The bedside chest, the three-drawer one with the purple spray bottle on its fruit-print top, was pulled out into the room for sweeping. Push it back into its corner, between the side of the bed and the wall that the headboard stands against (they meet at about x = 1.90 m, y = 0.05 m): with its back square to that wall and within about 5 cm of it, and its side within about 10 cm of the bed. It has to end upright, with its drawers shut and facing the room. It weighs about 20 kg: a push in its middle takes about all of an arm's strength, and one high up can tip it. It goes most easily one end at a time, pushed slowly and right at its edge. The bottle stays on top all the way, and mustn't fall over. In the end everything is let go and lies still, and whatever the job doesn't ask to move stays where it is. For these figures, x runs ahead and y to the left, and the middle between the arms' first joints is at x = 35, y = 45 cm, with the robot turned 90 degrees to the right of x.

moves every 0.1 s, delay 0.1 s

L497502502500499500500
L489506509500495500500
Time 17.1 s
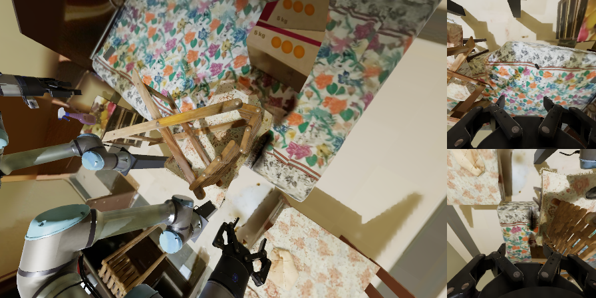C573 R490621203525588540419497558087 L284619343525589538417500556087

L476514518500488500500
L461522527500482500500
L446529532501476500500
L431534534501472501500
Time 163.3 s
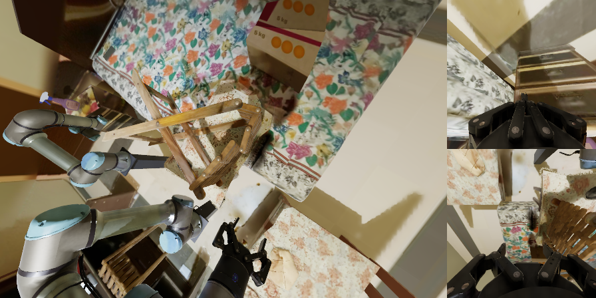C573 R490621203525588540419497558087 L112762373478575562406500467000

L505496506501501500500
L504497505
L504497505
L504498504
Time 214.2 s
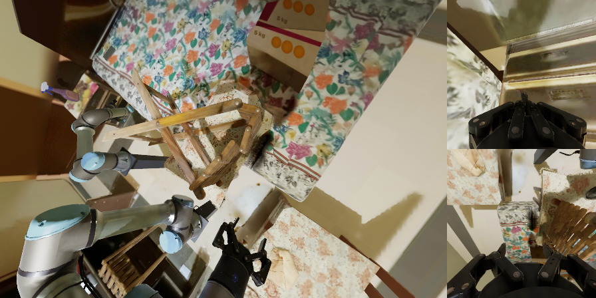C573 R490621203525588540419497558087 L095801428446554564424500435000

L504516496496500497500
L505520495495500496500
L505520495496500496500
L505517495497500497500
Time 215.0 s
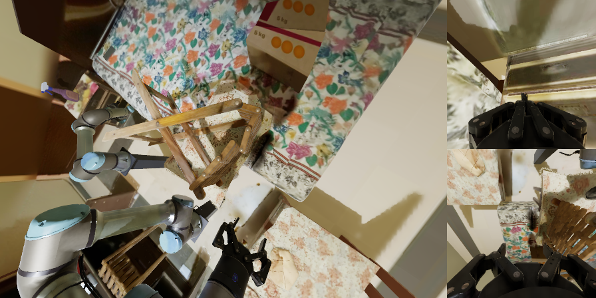C573 R490621203525588540419497558087 L097810426450563559424500435000

L500523495496500496500
L500521495496500496500
L499519497496500497500
L497517498497500497500
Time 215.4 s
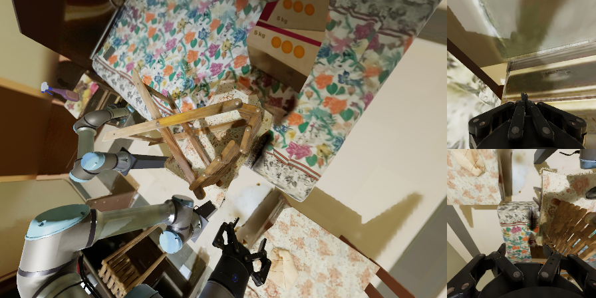C573 R490621203525588540419497558087 L097816426453568556423501436000

L495517499497500498500
L496516498497500498500
L497515499497500498500
L497514498498500498500
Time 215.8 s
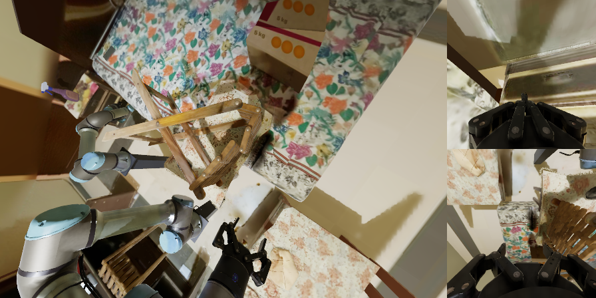C573 R490621203525588540419497558087 L095820427455571554423500436000

L497513498
L497513497498500498500
L499510497
L498508497
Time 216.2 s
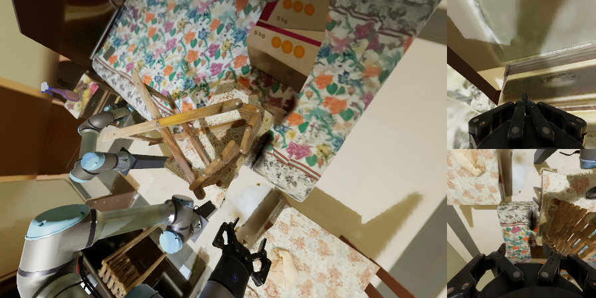C573 R490621203525588540419497558087 L094822428456572553423501436000

L498506498
L498506498
L499507498
L498507498
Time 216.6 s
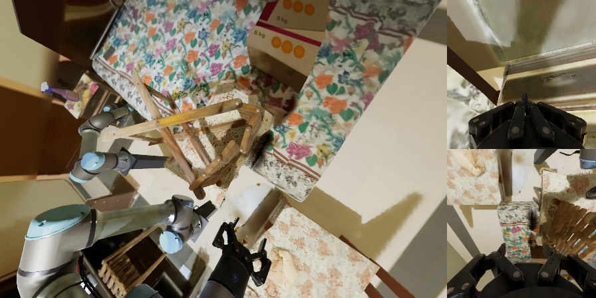C573 R490621203525588540419497558087 L093822429456573553423501436000

L498507498
L498506497
L499506497
L498506497
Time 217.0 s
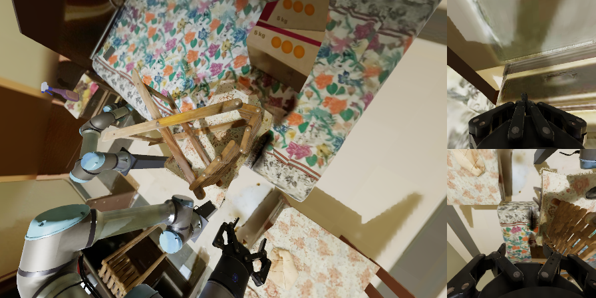C573 R490621203525588540419497558087 L092822429456573553423501436000

L499507498
L499507497
L499507497
L499506497
